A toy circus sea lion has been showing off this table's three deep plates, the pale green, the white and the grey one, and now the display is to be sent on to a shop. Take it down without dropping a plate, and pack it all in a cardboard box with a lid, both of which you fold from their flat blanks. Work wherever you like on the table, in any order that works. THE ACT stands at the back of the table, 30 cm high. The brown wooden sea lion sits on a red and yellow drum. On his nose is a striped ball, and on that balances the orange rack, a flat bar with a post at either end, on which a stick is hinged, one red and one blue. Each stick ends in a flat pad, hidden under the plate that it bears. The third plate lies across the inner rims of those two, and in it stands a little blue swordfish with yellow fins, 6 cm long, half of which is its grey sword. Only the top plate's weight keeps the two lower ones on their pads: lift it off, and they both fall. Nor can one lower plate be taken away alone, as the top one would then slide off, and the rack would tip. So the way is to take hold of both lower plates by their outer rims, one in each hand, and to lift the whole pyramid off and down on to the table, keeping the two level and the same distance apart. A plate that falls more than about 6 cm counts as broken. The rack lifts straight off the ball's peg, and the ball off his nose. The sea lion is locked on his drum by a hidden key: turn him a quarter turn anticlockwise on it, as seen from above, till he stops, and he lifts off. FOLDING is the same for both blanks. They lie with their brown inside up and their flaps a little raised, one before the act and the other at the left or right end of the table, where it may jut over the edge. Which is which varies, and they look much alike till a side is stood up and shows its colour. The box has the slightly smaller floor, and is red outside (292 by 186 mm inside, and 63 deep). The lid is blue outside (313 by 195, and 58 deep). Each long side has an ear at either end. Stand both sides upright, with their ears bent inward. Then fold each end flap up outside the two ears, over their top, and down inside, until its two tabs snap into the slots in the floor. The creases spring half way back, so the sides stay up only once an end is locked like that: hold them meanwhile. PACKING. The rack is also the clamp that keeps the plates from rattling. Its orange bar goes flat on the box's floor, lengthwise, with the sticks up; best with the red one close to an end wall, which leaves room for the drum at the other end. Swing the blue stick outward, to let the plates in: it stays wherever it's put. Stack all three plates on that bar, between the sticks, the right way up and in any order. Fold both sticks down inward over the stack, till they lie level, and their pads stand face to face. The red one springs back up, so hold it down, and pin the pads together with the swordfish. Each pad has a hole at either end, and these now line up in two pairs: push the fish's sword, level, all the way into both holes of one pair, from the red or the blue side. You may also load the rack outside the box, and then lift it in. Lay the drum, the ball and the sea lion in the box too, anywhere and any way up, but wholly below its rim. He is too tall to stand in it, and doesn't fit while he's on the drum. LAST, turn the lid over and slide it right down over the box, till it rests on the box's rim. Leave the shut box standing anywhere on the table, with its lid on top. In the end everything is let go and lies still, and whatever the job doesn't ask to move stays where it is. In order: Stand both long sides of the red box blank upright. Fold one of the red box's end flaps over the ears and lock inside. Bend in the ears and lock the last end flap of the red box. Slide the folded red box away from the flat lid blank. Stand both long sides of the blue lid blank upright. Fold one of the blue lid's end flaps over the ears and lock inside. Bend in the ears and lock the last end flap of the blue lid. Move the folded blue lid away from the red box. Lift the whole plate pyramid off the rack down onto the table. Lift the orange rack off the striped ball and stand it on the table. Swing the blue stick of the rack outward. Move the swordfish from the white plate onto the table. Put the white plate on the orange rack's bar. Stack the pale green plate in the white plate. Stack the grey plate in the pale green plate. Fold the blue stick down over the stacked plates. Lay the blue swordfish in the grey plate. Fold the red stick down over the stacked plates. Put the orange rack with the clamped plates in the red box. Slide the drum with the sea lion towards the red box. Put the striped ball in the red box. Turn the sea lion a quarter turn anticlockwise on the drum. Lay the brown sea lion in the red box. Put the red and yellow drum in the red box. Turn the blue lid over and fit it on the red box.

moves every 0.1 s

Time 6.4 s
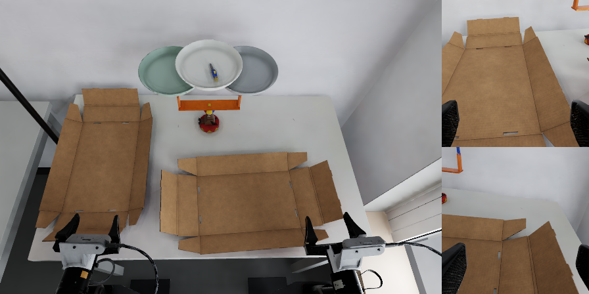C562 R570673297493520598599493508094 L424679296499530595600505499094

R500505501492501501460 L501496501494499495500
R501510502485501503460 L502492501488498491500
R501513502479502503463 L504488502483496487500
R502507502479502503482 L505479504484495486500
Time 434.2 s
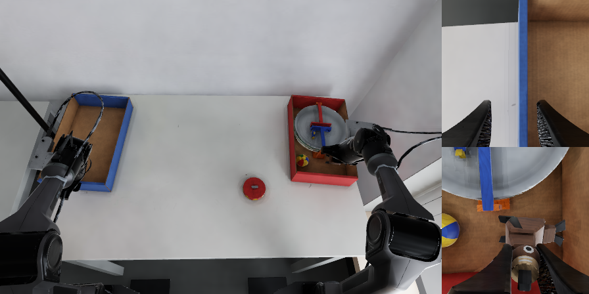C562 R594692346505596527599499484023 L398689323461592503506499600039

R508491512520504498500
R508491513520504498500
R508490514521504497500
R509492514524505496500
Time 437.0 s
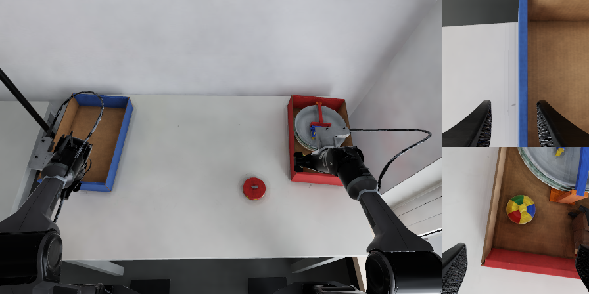C562 R570686339500593537600498506093 L398689323461592503506499600039

R460495496494487499500
R459496495494487499500
R459498494493487499500
R458502493492486499500
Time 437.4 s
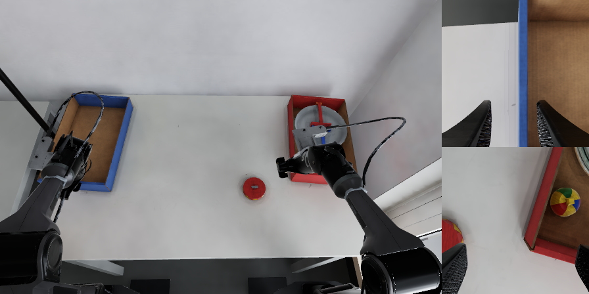C562 R557686335497596528598497521093 L398689323461592503506499600039

R457503492491486500500
R458504492491487500500
R461507493492488500500
R466510494494490500500
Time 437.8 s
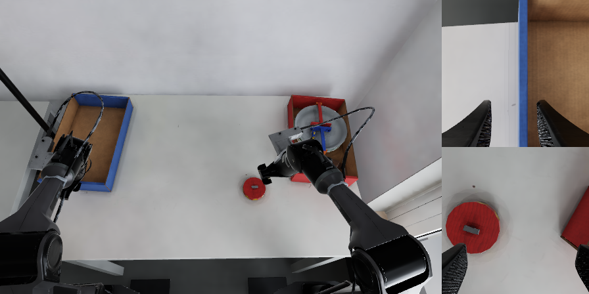C562 R544688331495598517593499536093 L398689323461592503506499600039

R471510496495492500500
R476509497496494501500
R480507498496495501500
R485504500498497501500
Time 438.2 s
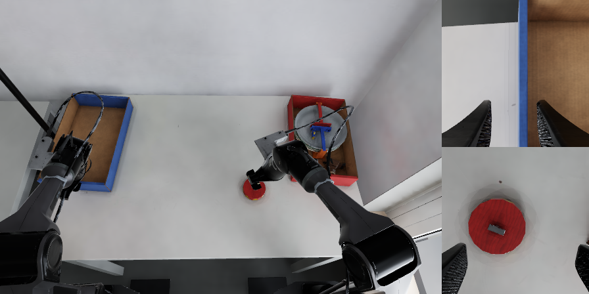C562 R538691328494599512591500542093 L398689323461592503506499600039

R488503501
R489503501
R490504501
R490505502
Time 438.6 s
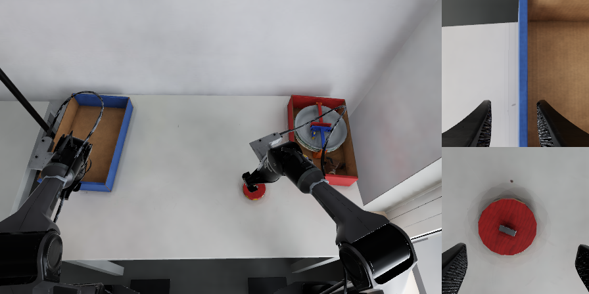C562 R535692327494599511590501544093 L398689323461592503506499600039

R490505502
R490506502
R493505502
R495504503
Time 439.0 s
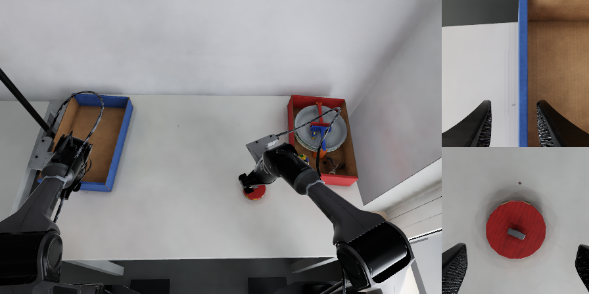C562 R533693327494599511590501544093 L398689323461592503506499600039

R497502504
R498502504
R498502504
R498501504
R498501504
R498501504
R498501504
R498501504
R498501504
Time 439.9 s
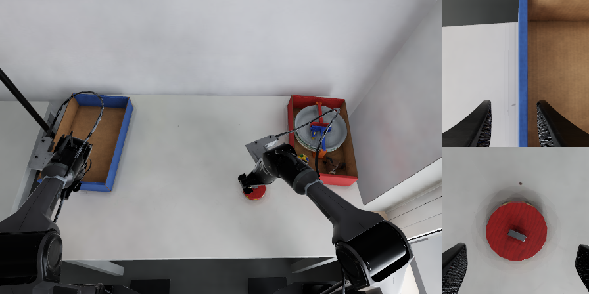C562 R532694327494599511590501543093 L398689323461592503506499600039

R499500503
R499499503
R499498502
R499498502
R499498502
R499499502
R499499502
R499498502
R499498502
R499498502
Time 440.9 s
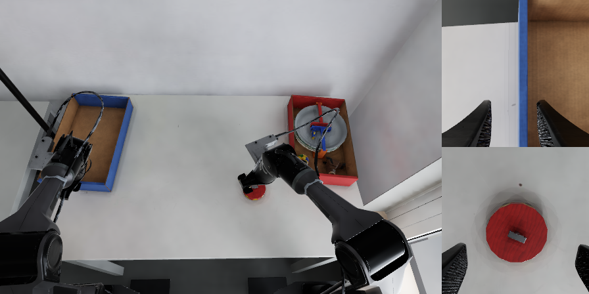C562 R532695327494599511590501543093 L398689323461592503506499600039

R499500499499492498460
R499502496498484497460
R499504496498478496460
R499505497498476496471
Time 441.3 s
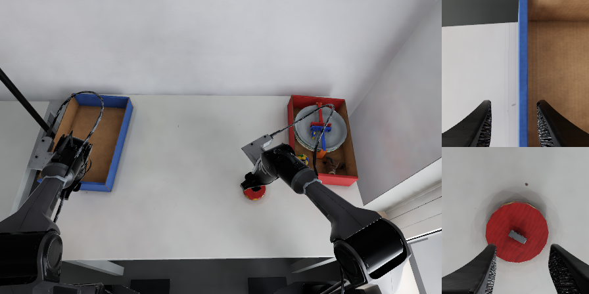C562 R532696327495599510583499556041 L398689323461592503506499600039

R499505498499476497484 L499510503
R498505498499476497495 L498521505
R498505499499476498500 L496528506
R498506499499476498500 L493530505
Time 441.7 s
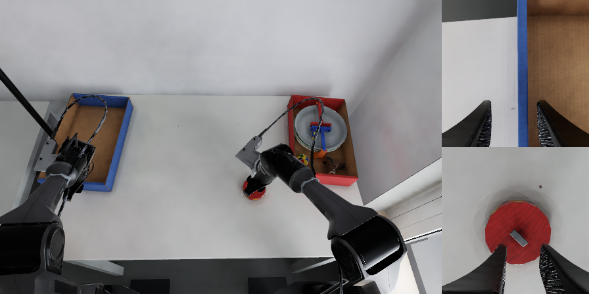C562 R532697327496600508564497576031 L397695323461592502506501600039

R498506500499476498500 L491528504
R497505501499478498500 L489525503
R498503501499485499500 L492517503
R498502502499484500500 L493512502
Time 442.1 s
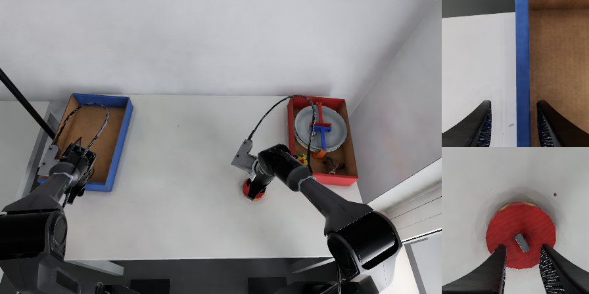C562 R532700327497600506545496589031 L395703324460592502507501600039

R497502502499482500500 L494509501
R497502502499479499500 L496506501
R499503502499478498500 L498503501
R499503501499478498500
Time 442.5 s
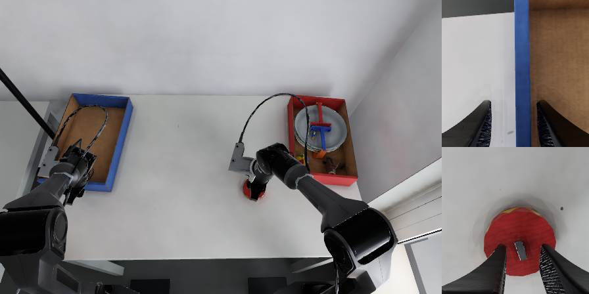C562 R531701328497600505523496597031 L394705324460592502507501600039

R500504500499477498500
R501505499499481499500
R501506499499484499500
R501507498499487499500
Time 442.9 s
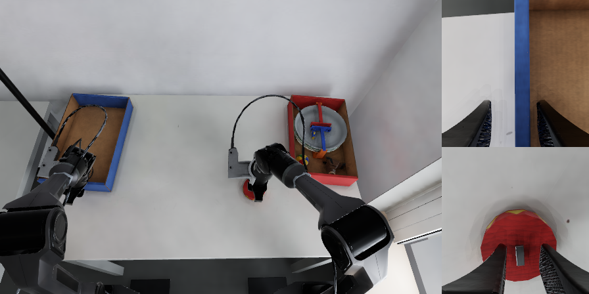C562 R531703328498600504504496600031 L394705324460592502506500600039

R502505498499492500500
R503506496499496500500
R503507495
R503506495
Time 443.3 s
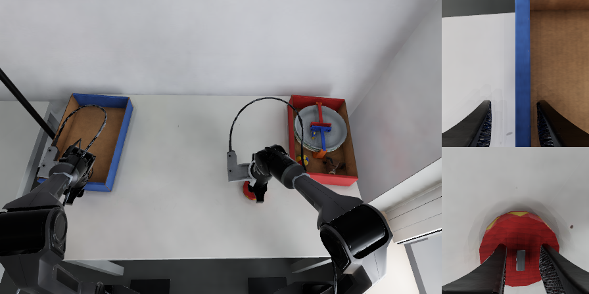C562 R531705328498600505497495600031 L394705324461592503506500600039

R503503496
R502502496
R502501496
R502501497
R502501496
R502501497
R502501497
R502501496
R502501497
R502501497
R502500497
R502500497
R504502495498500500487 L500500500500501500485
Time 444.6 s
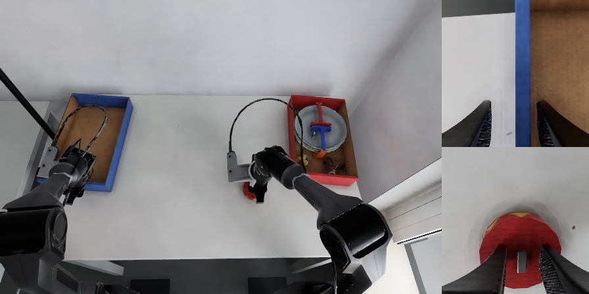C562 R531705328498600505497495600027 L394705324461592503506500600036

R506504494498500500487 L500500500500501500485
R505504494498500500476 L500500500500500500467
R504502496498500501482 L500500500500500501474
R504502496498501501493 L500500500500500501489
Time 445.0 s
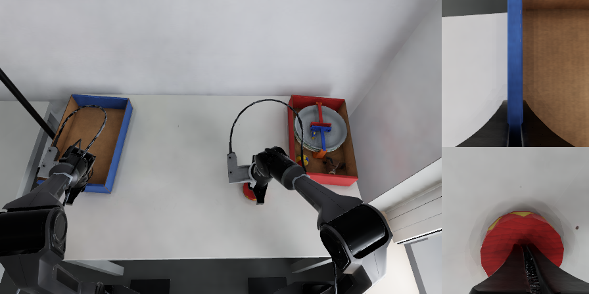C562 R531706328498600505496495600008 L394705324461592503506500600008

R504502496498500500493 L500499500500500500492
R504502496498500500493 L500500500500500500492
R504502496 L500500500500501500492
R507479497498503500493 L502484506501505500492
R509457498498505501493 L504468512502509500492
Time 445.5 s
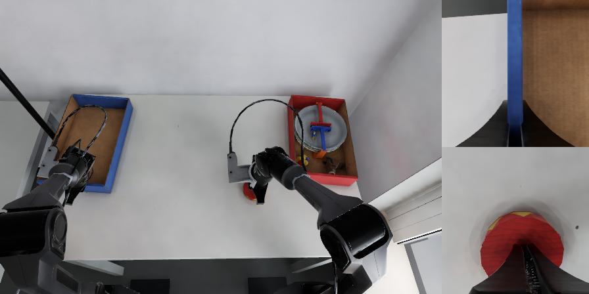C562 R531705328499600504497496600008 L394704324461592503508500600008

R512445499498511501493 L505464515504515500492
R513440501500517502493 L505467516506519499492
R511455500500515502493 L504478512505515499492
R520464503501517502493 L505481513506517499492
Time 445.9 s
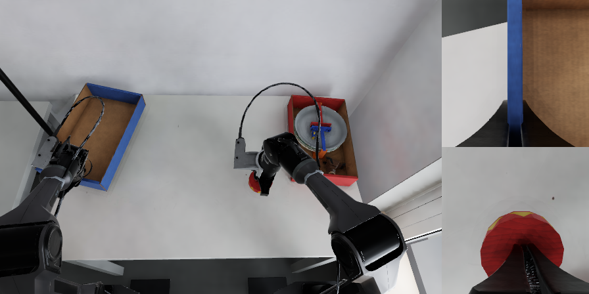C562 R534691329498600503511497599008 L395695327463592512525498597008

R529467506502519502493 L507481515508519499492
R524473506502515502493 L506484514507516499492
R529479508502516502493 L507484515508517499492
R534484509502517502493 L509483516509518498492
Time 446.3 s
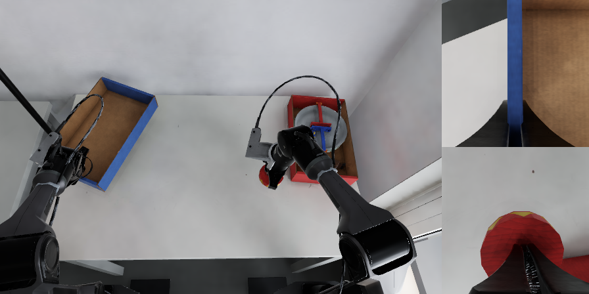C562 R541686331498600505526496597008 L396692328466592520539495592008

R530487507502514501493 L508484515508516498492
R533488508502516501493 L510483517509517499492
R536491509502518501493 L511482519510519499492
R530491508501515502493 L510483519510516499492
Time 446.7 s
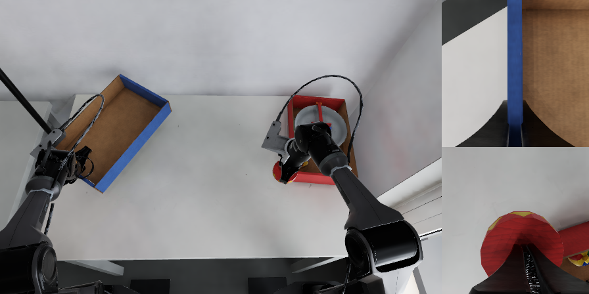C562 R553685334499600506545496589008 L398689330473592529557490582008

R533491509501516502493 L511483520510517499492
R535492511502517502493 L512482520511518498492
R529493509501515501493 L510483519511515498492
R532494510501516501493 L511483520512517498492
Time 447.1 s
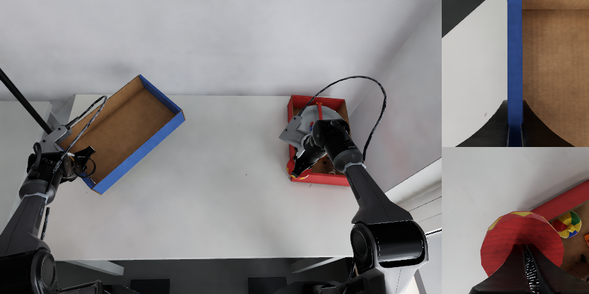C562 R562685337499600507558495581008 L401687332481592535569487571008

R535493512502518501493 L511483521513518498492
R530493509502515501493 L509484520512515499492
R533492510502516501493 L510485519513515499492
R534491511502516501493 L510485519513514498492
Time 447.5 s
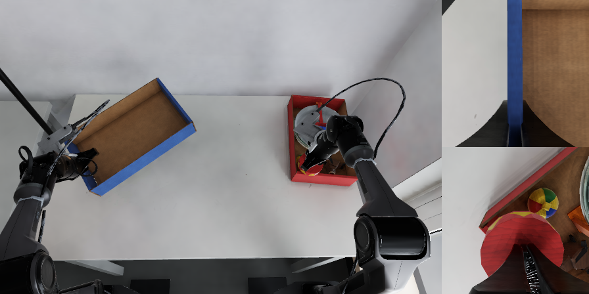C562 R571685340500600507570495571008 L404686333491591541581482557008

R531491511502515501493 L508486518513513499492
R526498507500515501493 L509486518513512499492
R521503504498513502493 L509488517512511499492
R518505503498512502493 L508488516512509499492
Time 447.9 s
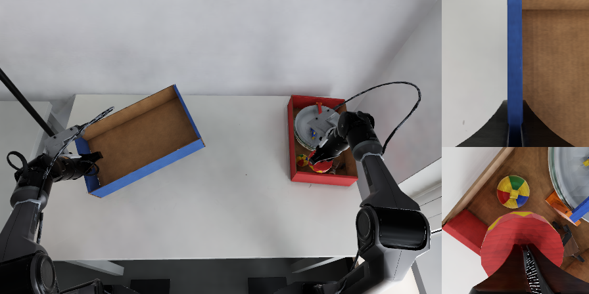C562 R581687344500600506582496558008 L408686335502588547590477538008

R515502503498510501493 L506488516511507499492
R510501501499507501493 L506488515510506498492
R506500500500504501493 L505488515510505498492
R505501499 L506490513509504497492
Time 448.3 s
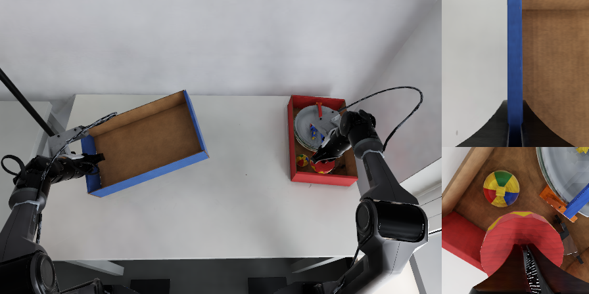C562 R583690344500600504585498552008 L410686336508586551593476527008

R504501499 L507491512508504497492
R503502498500502500493 L507491511507504497492
R503503498 L507492511506503496492
R503500498 L506492511506501496492
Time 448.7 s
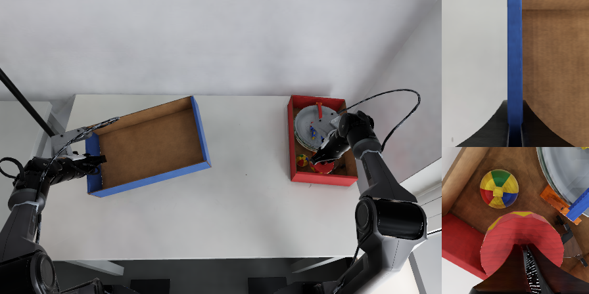C562 R583693344500600503586498551008 L412685336512584552595475519008

R503497498 L504493510505499496492
R503495498 L502493510505497496492
R502494498 L501493510504497496492
R502494498 L501493510504496496492
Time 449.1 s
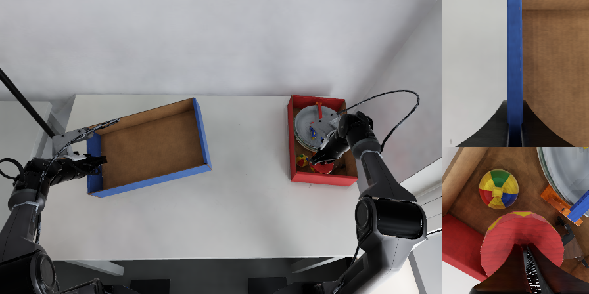C562 R584693344500600503586498551008 L412685337513584553596475516008

R502495498 L502493510504496496492
R502495498 L501493510504496496492
R502495498 L501493510504496496492
R502494498 L502493511504497496492
R502494498 L501493511504496496492
R502495498 L501493510504496496492
R502495498 L501493510504496496492
R502495498 L501492511504497496492
R502495498 L501493511504497496492
R501504499 L501493511504496496492
R501515499 L501492511505496496492
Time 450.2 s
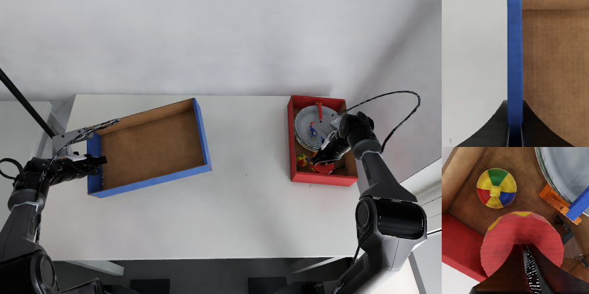C562 R584694344500600504586498551008 L412685336513584553595475516008

R500521500 L501492511505496496492
R500523500 L501492511505496496492
R500521500 L501492511504496496492
R500520500 L501493511504496496492
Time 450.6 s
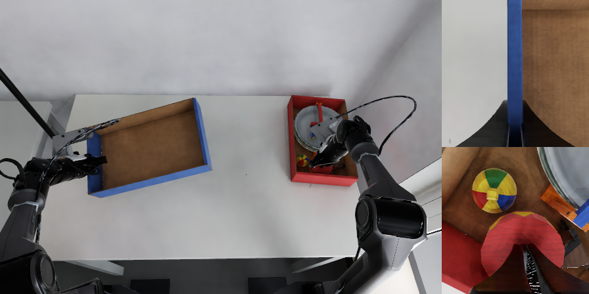C562 R584698344500600505586497550008 L413685336514584553595475516008

R500522499 L501492511504496496492
R500525499 L501493511504496497492
R500524499498500501515 L501492511504496497492
R501520499498500501515 L501492511504496496492
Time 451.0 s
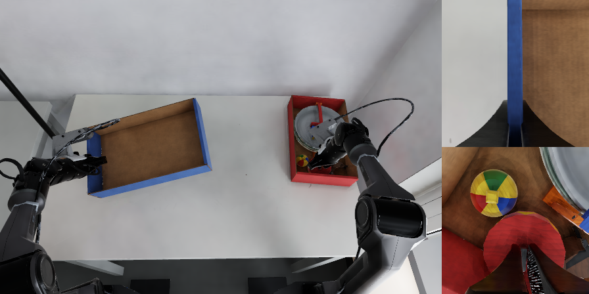C562 R584701345500600506587497550015 L413685336513584553595475516008

R501517499497500501511 L501492511505496496492
R501512498 L501492511505496496492
R500509498 L501492511505496497492
R499507498 L501492511504496496492
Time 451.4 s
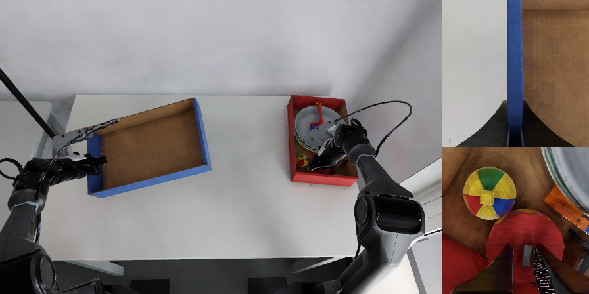C562 R584703344500600505587497550021 L413685336513584553595475516008

R499494499 L501492511504496496492
R499479499 L501492511505496497492
R499467500 L501492511505497497492
R498459499 L501492511504497497492
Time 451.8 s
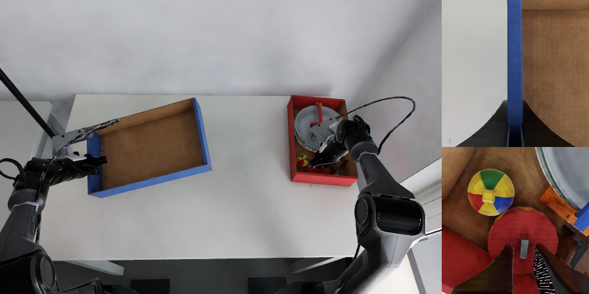C562 R585699345500600504587498550021 L413685336513584553595475516008

R496465499506505500500 L501492511504496496492
R494473499511511500500 L501492511505496496492
R489479500515515501500 L502492511505497497492
R487481503517516502500 L502492511505497497492
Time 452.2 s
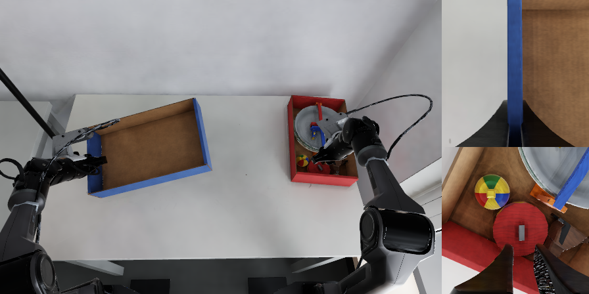C562 R584689344501599514592494539021 L413685336514584553595475516008

R481481504519515504500 L502492511504497496492
R478480505520515505500 L502492511505497496492
R475479505521514507540 L502492511505497496492
R472479505521514508540 L502492511505497496492
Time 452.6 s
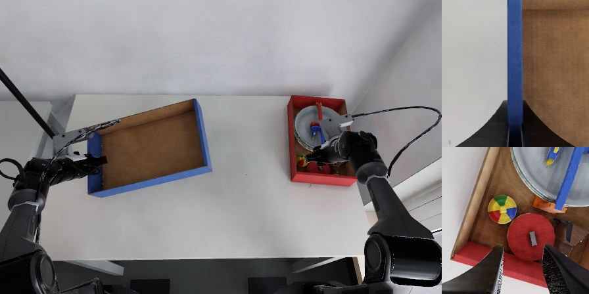C562 R577683343500595533597492521045 L413685337514584553596475515008

R468479504522512510540 L502492510504497496492
R465478503522512512538 L502493510504497496492
R464477502522510514526 L502493510504496496492
R462477501522509515510 L502492510504497496492
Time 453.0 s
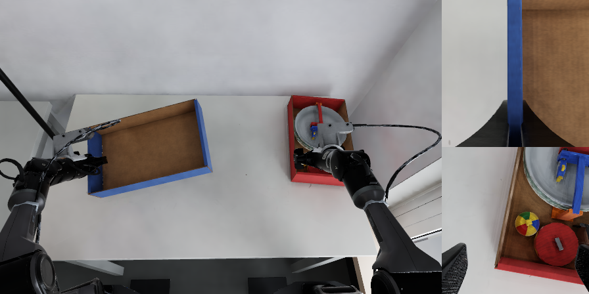C562 R569678341496587549600499508093 L413685337514584553596475514008

R460477499522507517500 L502492510504497496492
R458477497521505518500 L502492510504497496492
R458477495520504519500 L502492510504497496492
R457478494519502521500 L502492511505497496492
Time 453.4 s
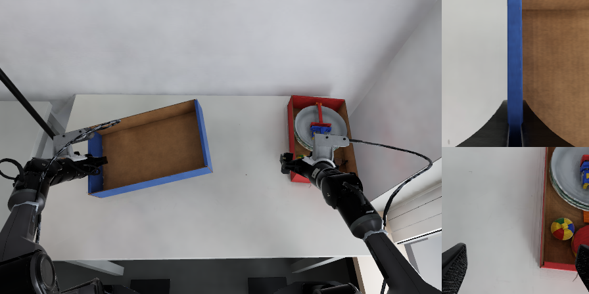C562 R555672335485574566598518502093 L413685336514584553596475514008

R469483499515501515500 L501492511505497496492
R469482497514500515500 L501492511505497496492
R465481494514499518500 L501493510504496496492
R471483496513498515500 L502493510504496496492
